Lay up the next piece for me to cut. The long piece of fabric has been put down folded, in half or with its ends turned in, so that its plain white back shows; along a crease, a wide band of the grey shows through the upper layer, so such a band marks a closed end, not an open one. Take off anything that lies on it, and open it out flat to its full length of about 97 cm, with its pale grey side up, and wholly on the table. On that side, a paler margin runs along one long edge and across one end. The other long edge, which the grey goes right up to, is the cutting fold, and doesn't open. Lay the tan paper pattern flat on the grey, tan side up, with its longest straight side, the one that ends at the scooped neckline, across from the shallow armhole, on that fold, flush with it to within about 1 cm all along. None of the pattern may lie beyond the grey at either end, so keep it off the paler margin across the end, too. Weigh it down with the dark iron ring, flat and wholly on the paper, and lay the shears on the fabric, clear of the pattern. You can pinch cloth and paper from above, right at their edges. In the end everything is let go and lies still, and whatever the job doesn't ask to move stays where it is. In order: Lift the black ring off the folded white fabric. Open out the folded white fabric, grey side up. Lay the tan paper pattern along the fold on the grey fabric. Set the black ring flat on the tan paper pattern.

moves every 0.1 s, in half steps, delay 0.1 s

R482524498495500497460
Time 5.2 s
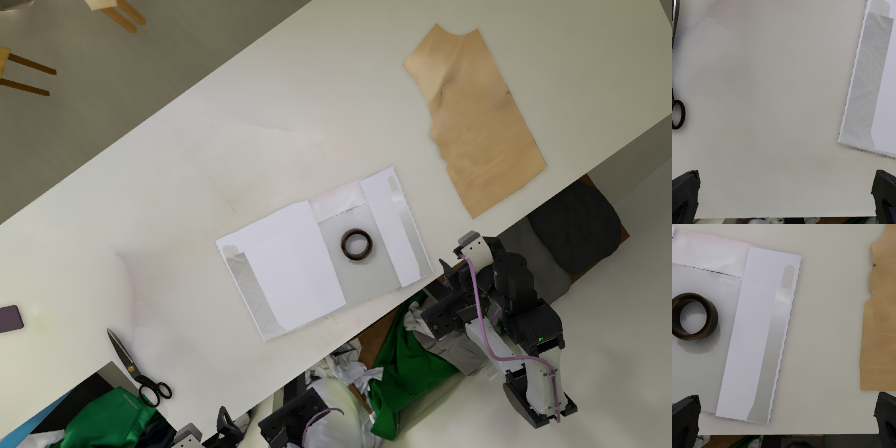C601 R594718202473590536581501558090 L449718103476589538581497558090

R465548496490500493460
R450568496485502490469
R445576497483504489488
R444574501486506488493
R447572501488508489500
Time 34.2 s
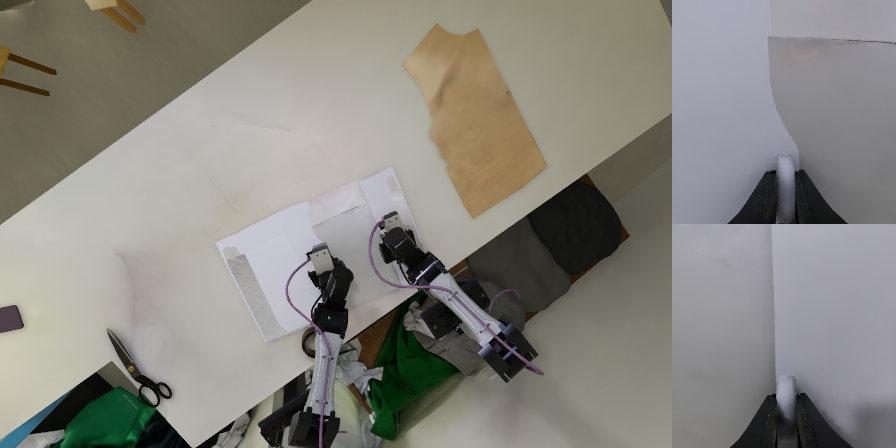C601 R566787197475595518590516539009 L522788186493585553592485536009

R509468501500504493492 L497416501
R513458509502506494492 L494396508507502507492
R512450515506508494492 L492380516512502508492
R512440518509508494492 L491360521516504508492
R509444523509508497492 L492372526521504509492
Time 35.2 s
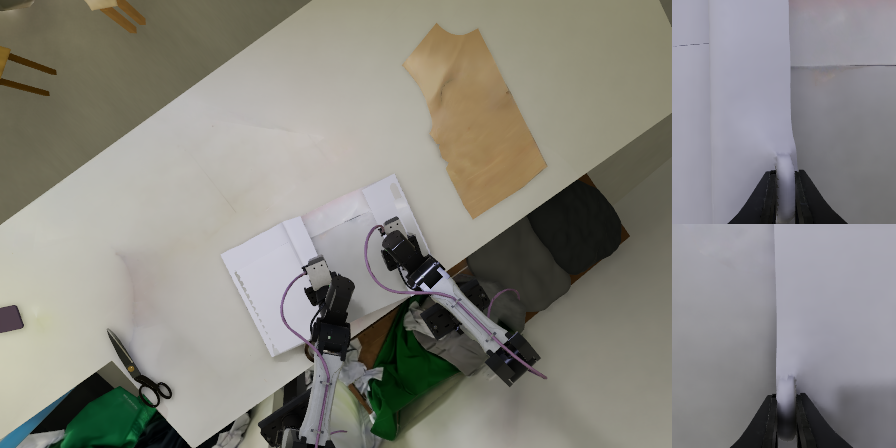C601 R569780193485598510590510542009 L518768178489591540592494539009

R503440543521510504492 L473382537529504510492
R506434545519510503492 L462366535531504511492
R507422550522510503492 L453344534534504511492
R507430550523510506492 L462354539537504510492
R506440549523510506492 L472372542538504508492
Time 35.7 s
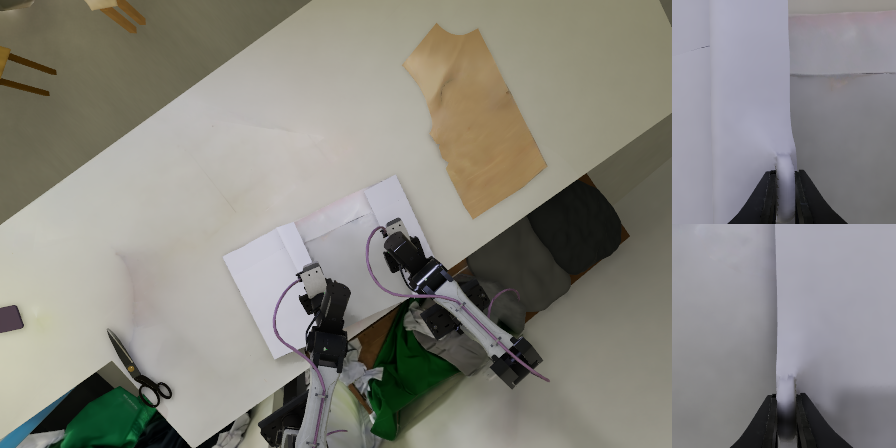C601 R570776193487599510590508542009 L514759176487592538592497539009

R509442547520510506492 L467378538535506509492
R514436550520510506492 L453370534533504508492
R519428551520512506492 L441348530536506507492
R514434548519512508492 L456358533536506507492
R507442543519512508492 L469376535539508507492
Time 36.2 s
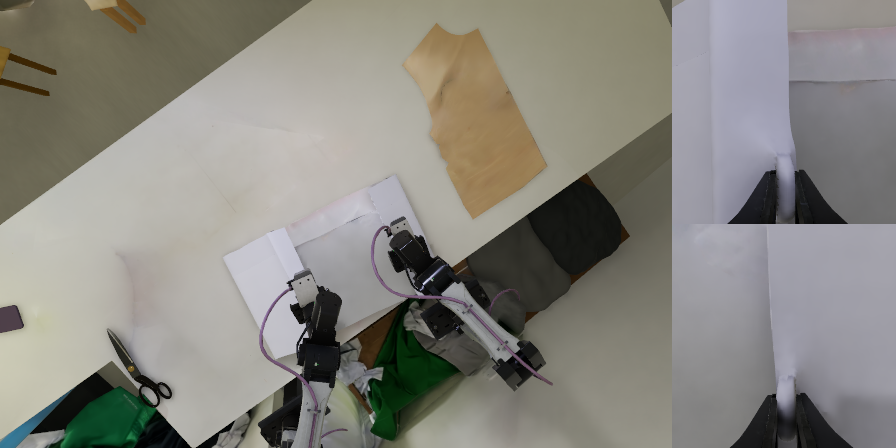C601 R573772194487599511590507543009 L508749174486592537592497540009

R512444544519512508492 L462380532536506507492
R518438545519512508492 L448376528536506507492
R524430547519512508492 L432360522536504507492
R516436544519510508492 L446370524538506508492
R509444540517510507492 L463382530538506508492
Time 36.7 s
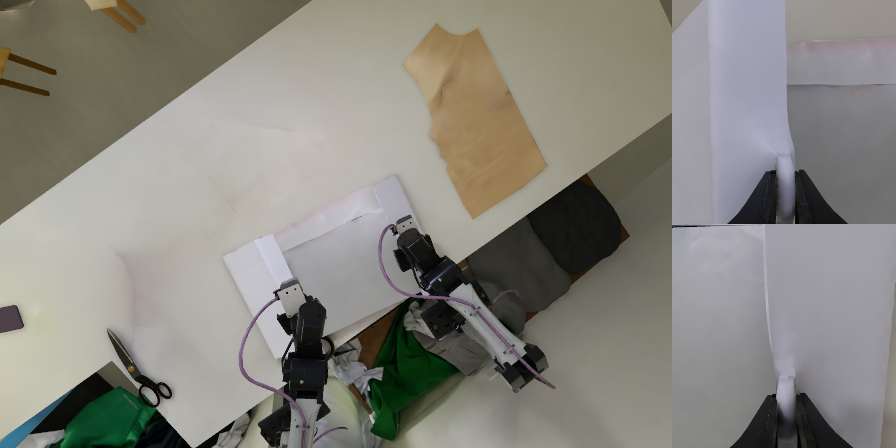C601 R575768196487599511590507543009 L500741171487592537591496540009

R510446543516510508492 L452386528538504511492
R517442547516510508492 L439380527538504511492
R522438553518510509492 L420370516538504511492
R517444547518510509492 L433376521538504511492
R511448538516510508492 L453386527539506514492
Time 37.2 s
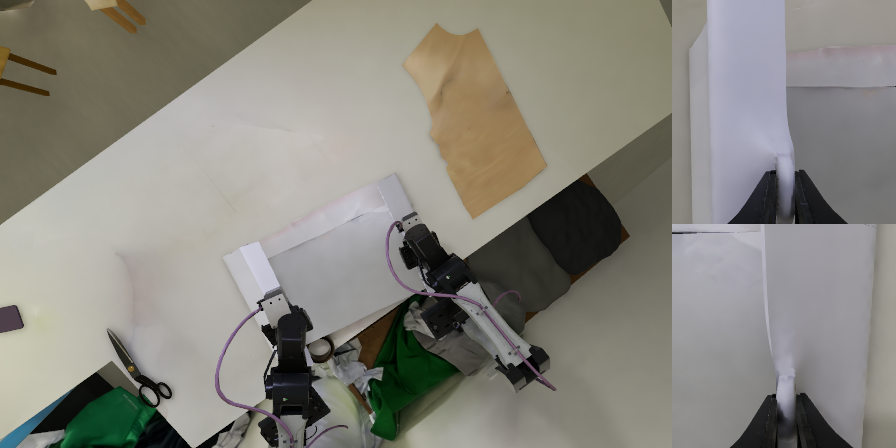C601 R578765199487599511590507543009 L492734168488592537591495541009

R506448552517506507492 L446390524538502516492
R505446568516502508492 L429388520538496516492
R505446583516500508492 L408380511538494516492
R502456573516500508492 L417388512538496516492
R498460578517498507492 L417392505537494517492
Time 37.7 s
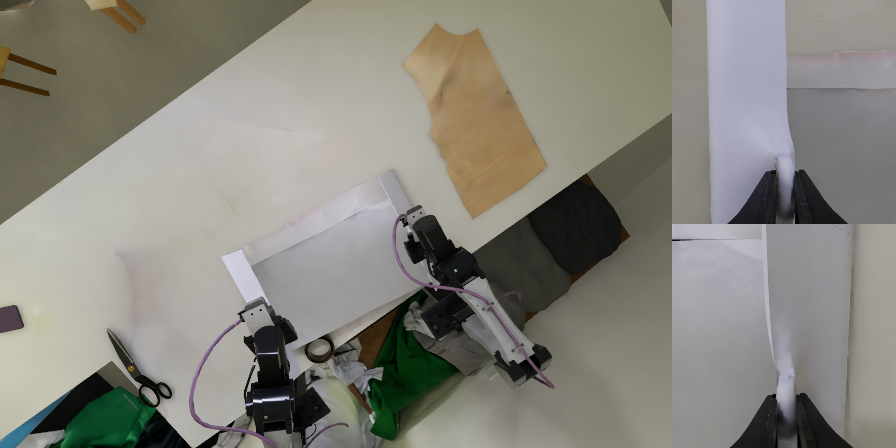C601 R580762204486598511588507546009 L483728165488592537589494544009

R497458584516496508492 L415392501537492520492
R495458598516494508492 L403392498537488520492
R496460582516498508492 L417396505536492522492
R497464580516498506492 L416402497536492522492
R498464583514496507492 L413406490535490523492
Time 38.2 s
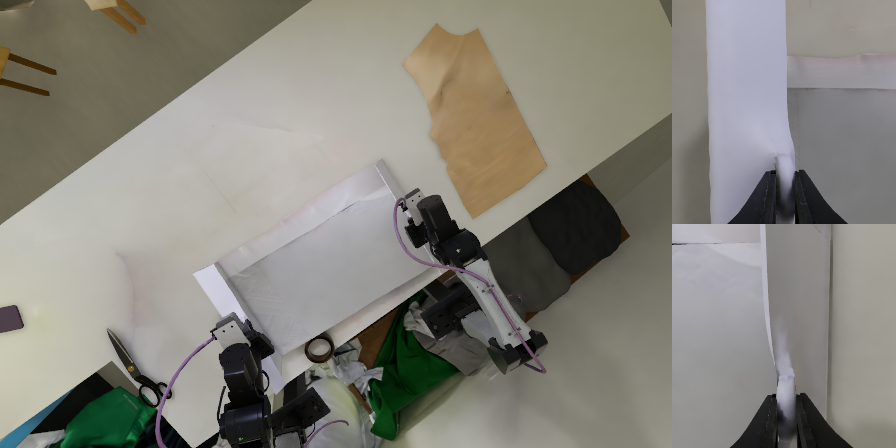C601 R579760215484598510585508553009 L471724159486592536586493551009

R497464594514494507492 L401410482535486523492
R499466577513498506492 L413416493534490525492
R500468572513500506492 L416428489531492526492
R499468574512500508492 L411436486529490524492
R499470584512498508492 L400436477531488526492
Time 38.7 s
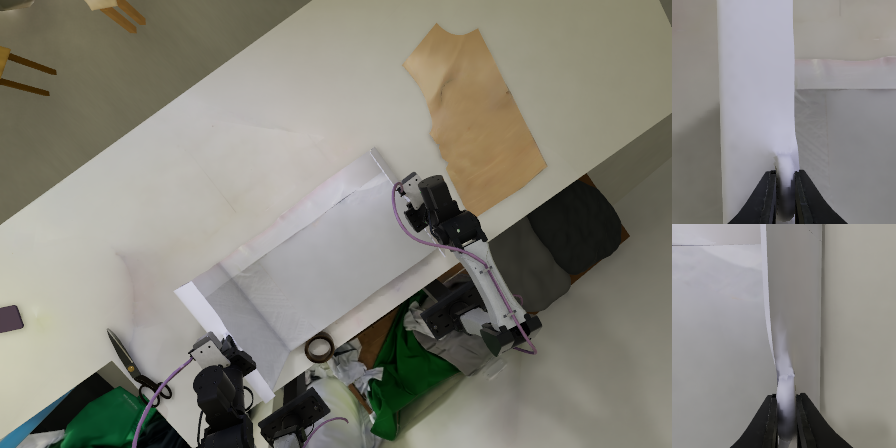C601 R577760225483598510580507560009 L461721150483592536582492557009

R501472570512500508492 L410430491532492528492
R502476566510502507492 L412434487530492530492
R506478564508502506492 L409440485530492530492
R504480573508500506492 L398450476529490532492
R507482558508502506492 L408442487528494533492
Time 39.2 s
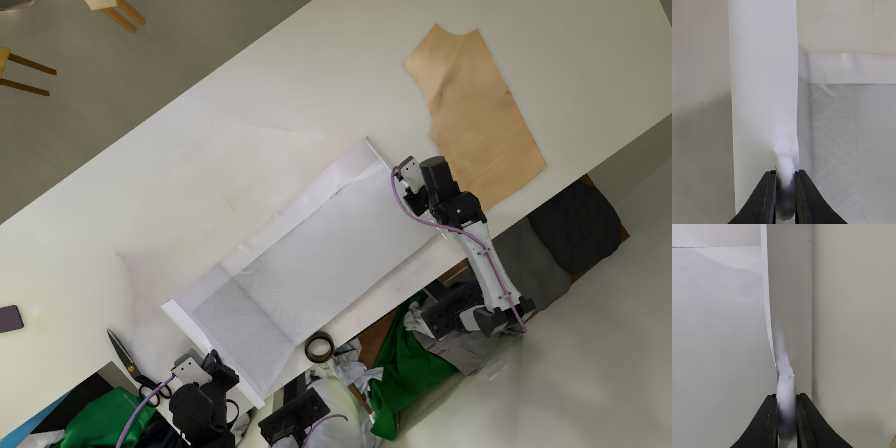C601 R576760236482598510576508565009 L451723140483592535577491563009

R511486553507504504492 L408444489530494534492
R513490549507504504492 L403452486529494536492
R514494555505502503492 L392462474526494537492
R516494544505504503492 L402450488527496539492
R518498541503506502492 L403452491526498541492
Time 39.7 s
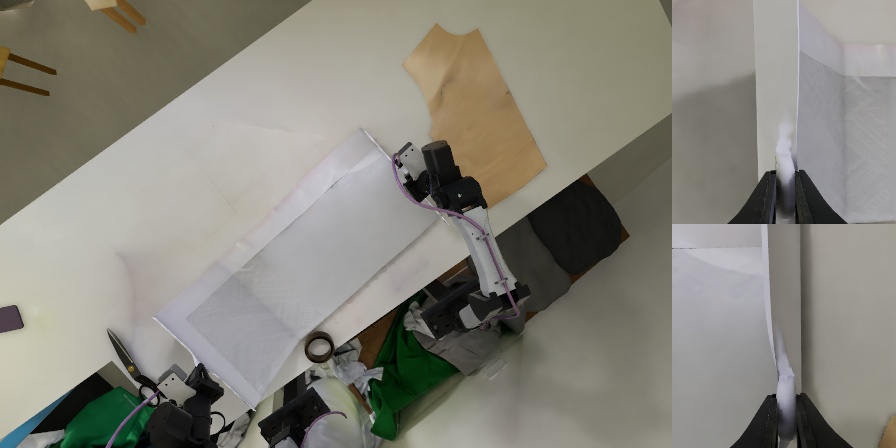C601 R575760244479597511573507568009 L442728130484593534573488567009

R521504538502506501492 L400462488526498541492
R523510542 L391472480523498542492
R522510532500506500492 L397460489523498544492
R526514527498506499492 L398464490521500545492
R524520526498506499492 L397472489521500545492
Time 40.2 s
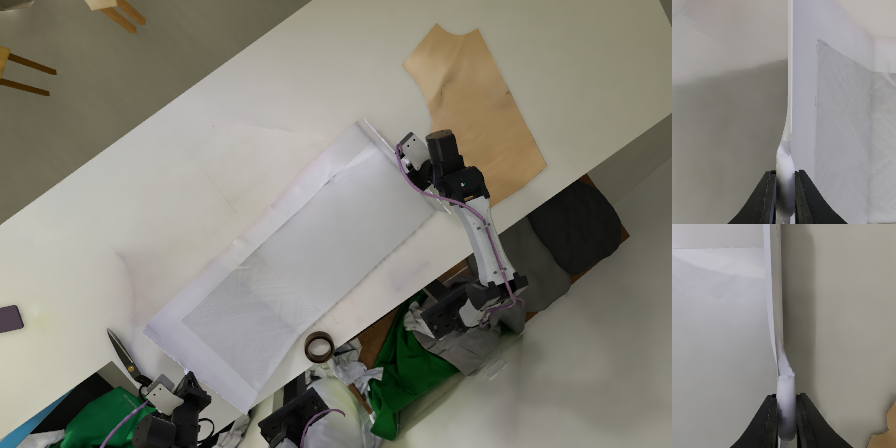C601 R577761250478597513571507570009 L435735122485592535570485570009

R524528526498506499492 L389482479519500547492
R523524520497506498492 L394470487518500548492
R524532518497506498492 L396472491516500549492
R523540520494506498492 L393478491516502549492
R521546516493506500492 L385494481514500548492
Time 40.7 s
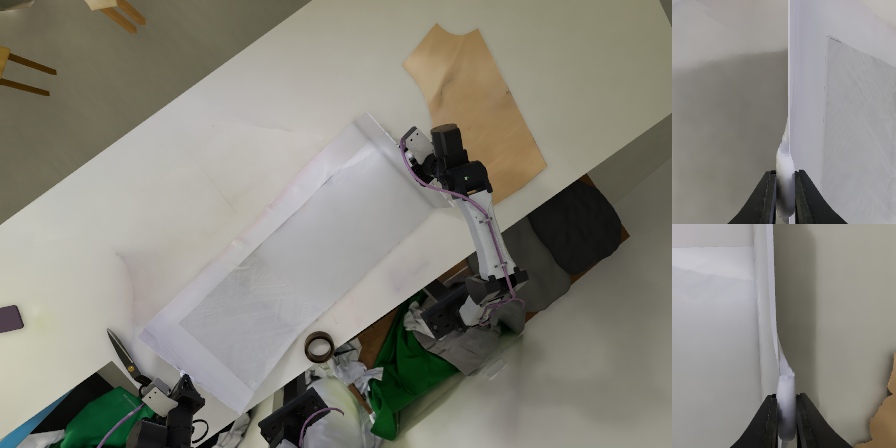C601 R579763255478596515571505570009 L430745115486592537569482570009

R515540510493508500492 L390480489514500550492
R516538506492508502492 L389486493512500551492
R518528505494510501492 L385496496512500551492
R520528506494510501492 L377512490512498551492
R519522503494510501492 L380498497511498553492
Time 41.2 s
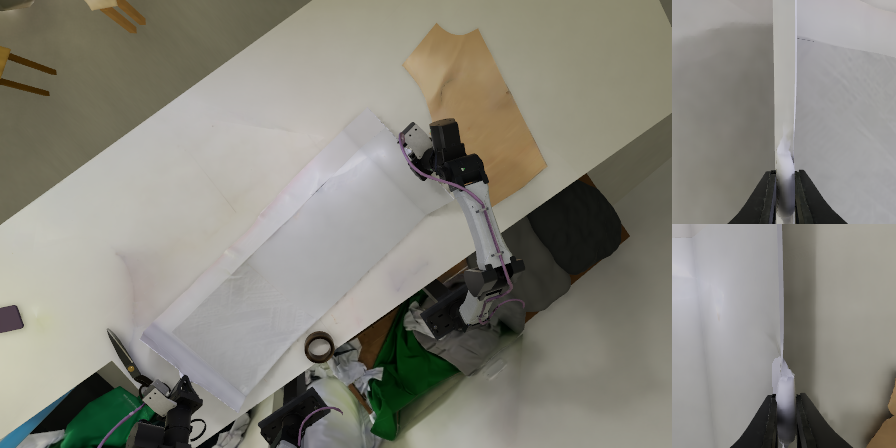C601 R580771257478597514570506571009 L426755109488592538569480570009

R524528504494510501492 L379502498511498553492
R526530505494510501492 L377506500511498553492
R526532508497510501492 L372520494509498552492
R524526504496510499492 L376504499508498553492
R522528503494510501492 L377506500508498553492
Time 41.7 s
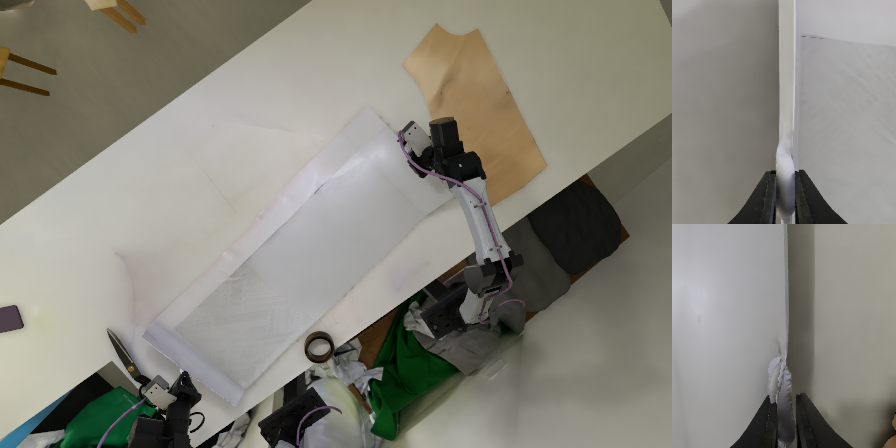C601 R582776259478597514570506571009 L422768105489592539568479570009

R521528504497508501492 L380512499507498555492
R524532504494508501492 L380528499506498552492
R521526502494508501492 L386518506507498550492
R521522502496510502492 L381502505506496552492
R519518501497510501492 L381492502504494555492
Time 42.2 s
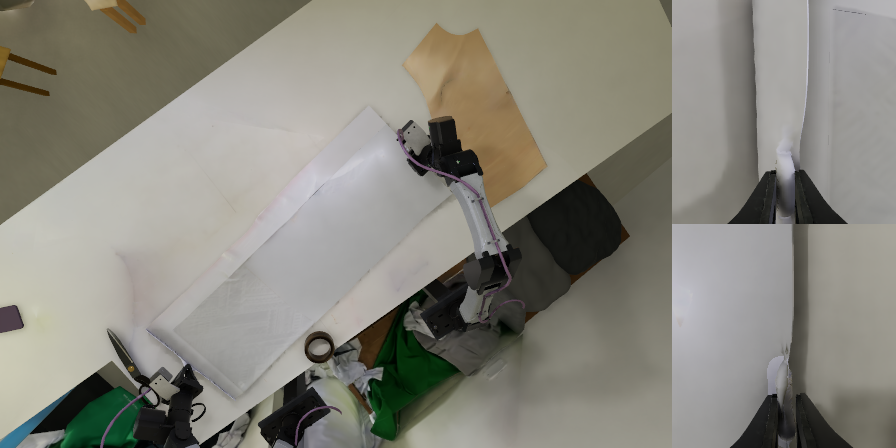C601 R582782260478597513570507571009 L421781103491591540570477568009

R521514502497510501492 L376498499503492557492
R521508504498510499492 L370500493499492559492
R525506509499510497492 L362494490498490561492
R527506513502510497492 L358484489496490564492
R529504514503510495492 L356484486494488566492
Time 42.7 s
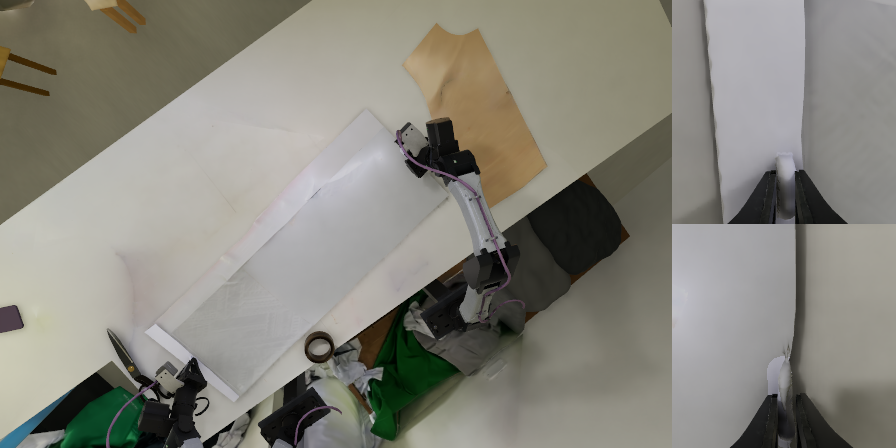C601 R581786258475596510569510571009 L424786105496590544569471566009

R529504514503510495492 L356490486494488566492
R529504514503510495492 L356496486494488566492
R529504514503510495492 L357500484493488565492
R529504514503510495492 L357500484493488565492
R528500516503510495492 L358500482491488564492
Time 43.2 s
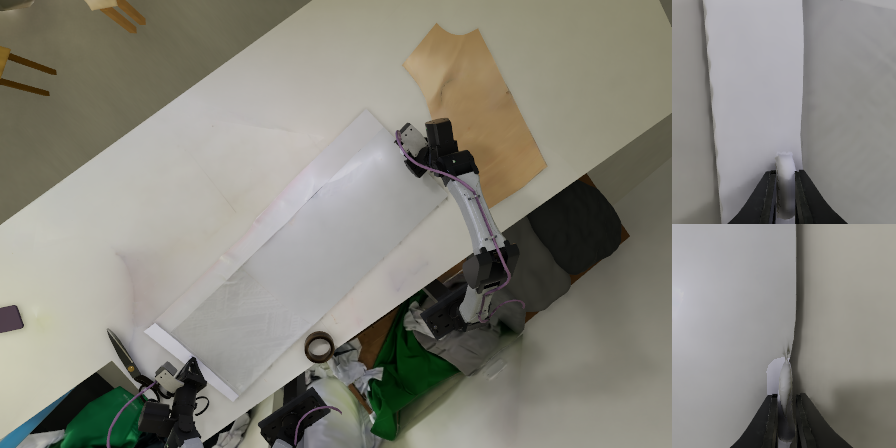C601 R581787258475596510569511571009 L423787105496589546569469565009

R529498517503510495492 L360500479488488564492
R529498517503510495492 L361500477487488563492
R529496517503510495492 L363500478487488563492
R528494516503510495492 L364500477485488562492
R528494516503510495492 L364500477485488562492
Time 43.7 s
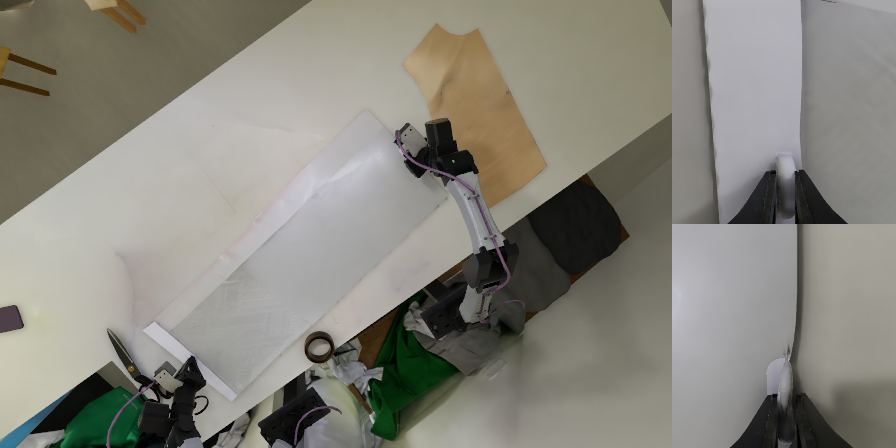C601 R581788257475596510569511571009 L422787106495588548570469564009

R526496515503508495492 L365500475485488562492
R523494516505508496492 L365500475485488562492
R522494517506508494492 L366500473485486562492
R521496516506508494492 L365500472483486561492
R519496515506506494492 L366500471483486561492
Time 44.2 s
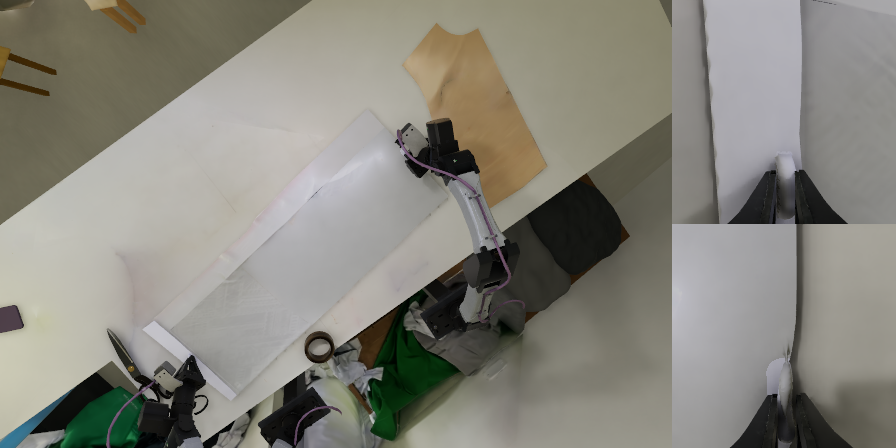C601 R582788257475596509570512571009 L422787107495587549570468564009

R518496517506506494492 L366500471482486563492
R516496516506506494492 L367500469481486562492
R516494516506506494492 L365500468481486562492
R513494516506506494492 L365500468481486562492
R513496516506506494492 L365500468481486562492
R513494516506504494492 L366500466481486562492
R513494516506504494492 L366500466481486562492
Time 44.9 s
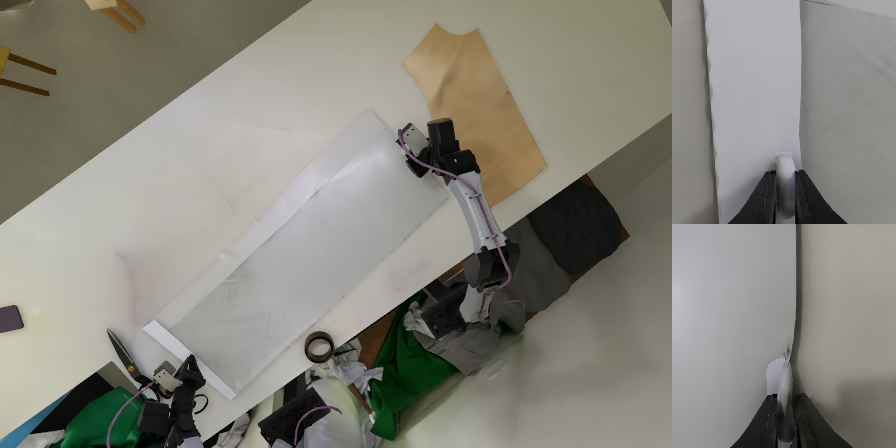C601 R583788257475596509570512570009 L422787107495586550570467563009

R512494515506504494492 L366500466479486560492
R512494515508504496492 L367500464479484560492
R512494515508504496492 L367500464478484562492
R512494515508504496492 L367500464478484562492
R512494515508504496492 L367500464478484562492
R512496515508504496492 L367500464478484562492
R512494515508504496492 L366500463478484562492
R512494515508504496492 L367500464478484562492
R512494515508504496492 L366500463478484562492
R500500500500500500492 L500500500500500500492
hold
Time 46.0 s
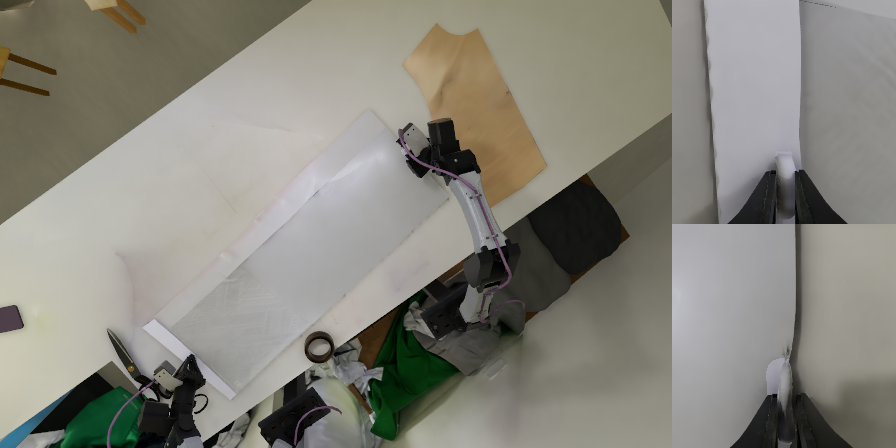C601 R583788257475596509571512570009 L422787108496586552570466563009

L491502496
R479498491497500505492 L463504487492498519492
R467498485494500508492 L447504486488496528492
R464498486494500508492 L444504487488496528492
R467498485494500508492 L446504488488498528492
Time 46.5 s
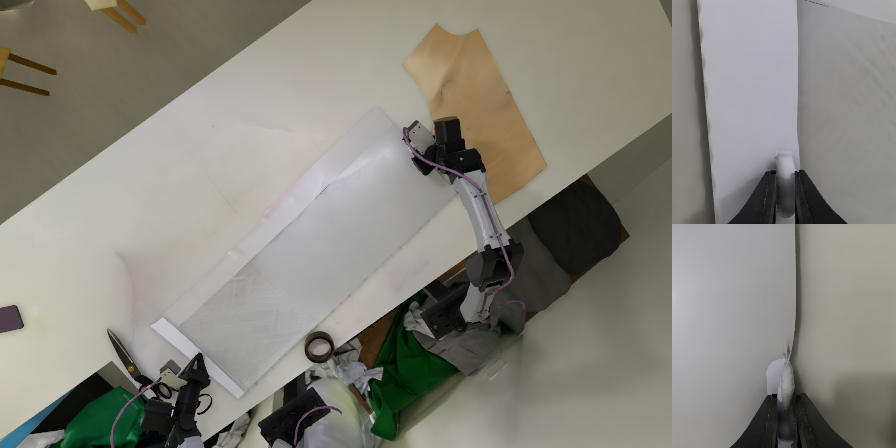C601 R588788259479597511571507570009 L428786109505583555566456560009

R468498486494500508492 L447502489488498528492
R474498485493500510492 L451502491489498527492
R478498486493500510492 L456502490492498523492
R483498486494500508492 L458502491490498522492
R484498487494500508492 L461502491491498521492
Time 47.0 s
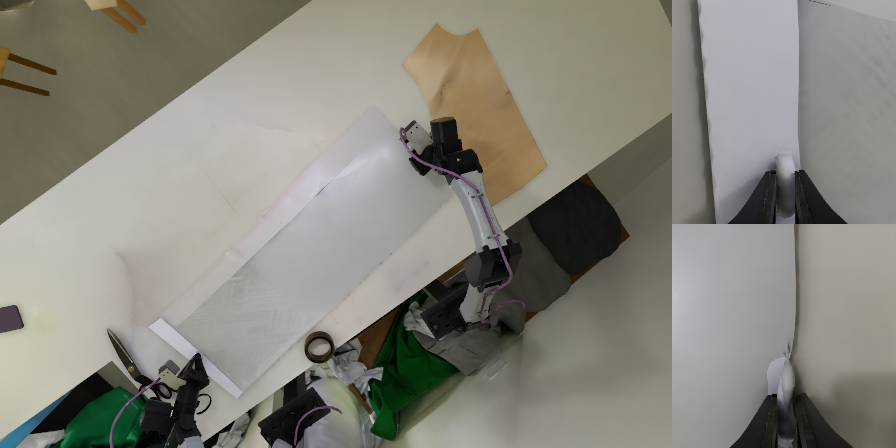C601 R586788259479597512572507569009 L427786108503584554567458561009

R486498488496500507492 L462502492491498521492
R491500492497500505492 L464502493492498519492
R493500493 L467502492493498517492
R496500495 L468502493493498517492
R496500495 L470502494494498516492
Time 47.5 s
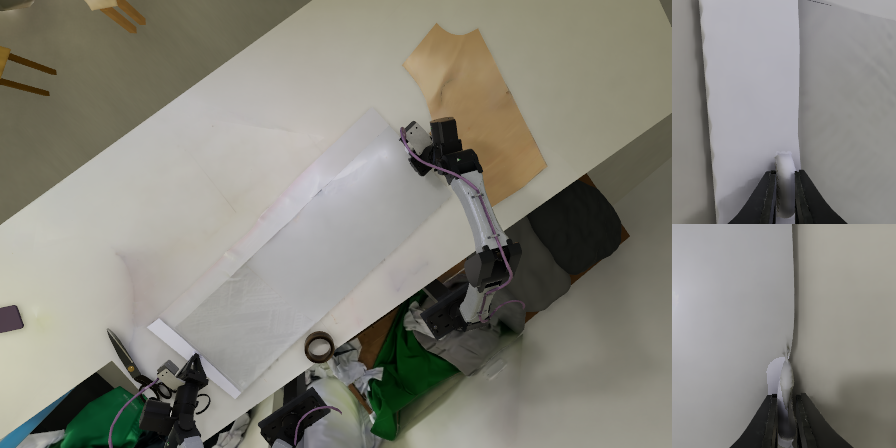C601 R585788259478597511572509568009 L426786108501585553568461562009

R496500495 L473502494494498516492
R498500496 L473502494496498514492
L473502494496498514492
L474502495496500514492
L474502495496500514492
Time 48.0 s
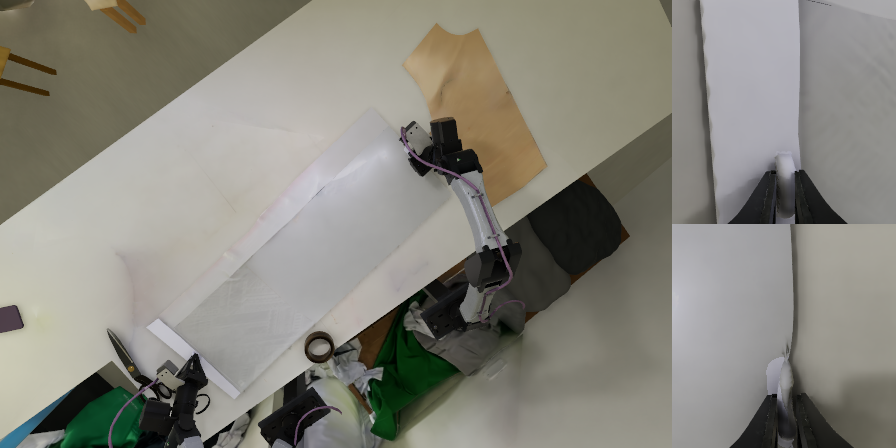C601 R585788258477597510573510568009 L425786108500585553568462562009

L474502495496498514492
L476502496497498512492
L477502494497498512492
L477502494497498512492
L476472496504498505492
L474444495511498498492
L468418493521498490492
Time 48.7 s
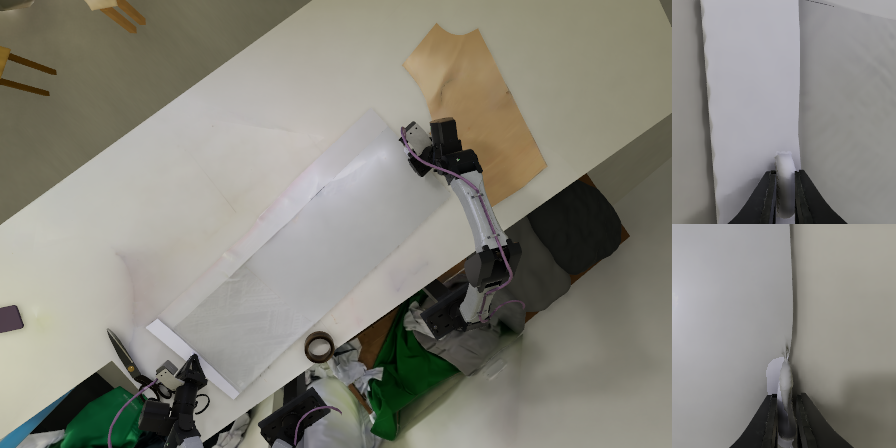C601 R584788258475596509573512567009 L424786107500585552569462562009

R506498506503496495492 L466398497527496484492
R508498510506496494492 L464402493532496481492
R509496511506496494492 L465412491534496474492
R508496510506494494492 L481440499529498478492
R507496507506494494492 L497460508523498484492
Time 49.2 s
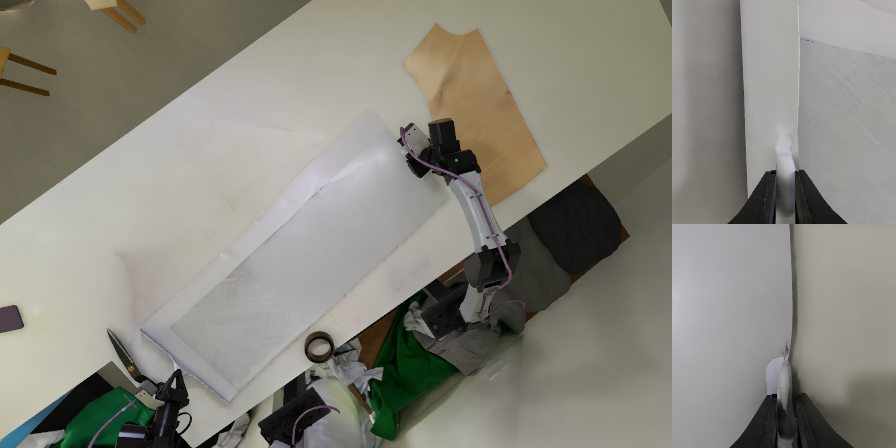C601 R583788257474596508573514567009 L415773103505580560564452559009

R504496508505494496492 L511470517517500489492
R503496507504494498492 L506472516514498493492
R502496504 L501474517512498496492
R501496503 L499474516511498498492
L494476516510498499492
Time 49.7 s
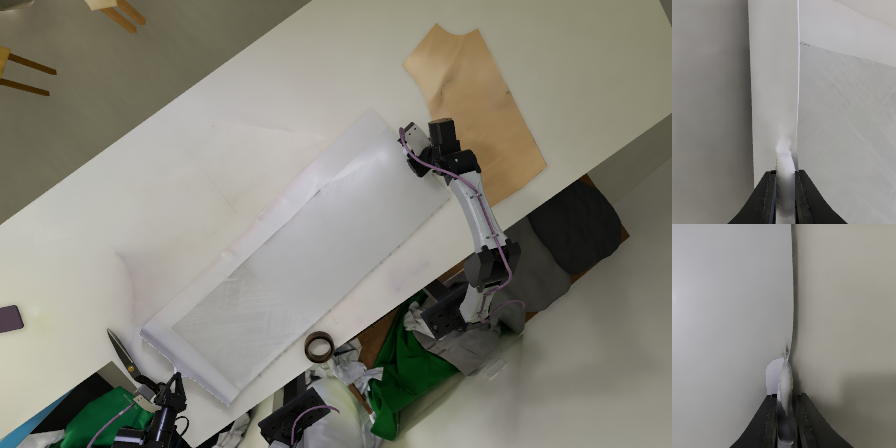C601 R584788257476597509573511568009 L417772102509577564561445557009

L491478511509498501492
L489482509508498503492
L490488508505498503492
L491492506
L491494503
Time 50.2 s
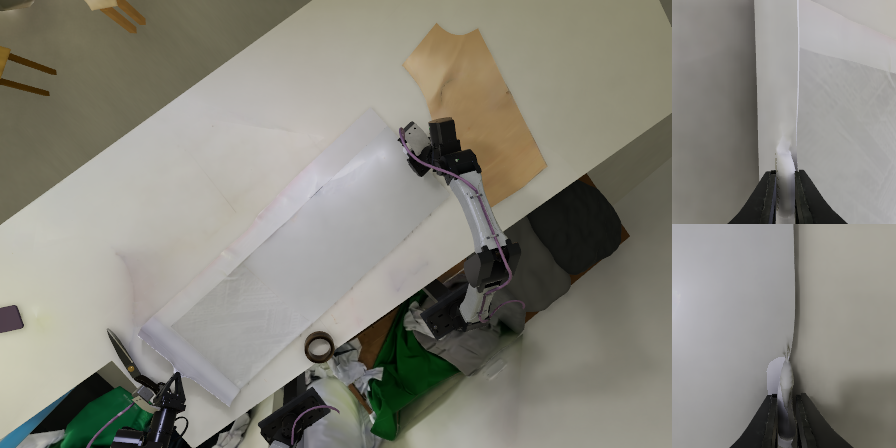C601 R584788258476597510572510569009 L417770103511574566560442556009

L492494502
L494496501
L496496502
L496496502
L496496502
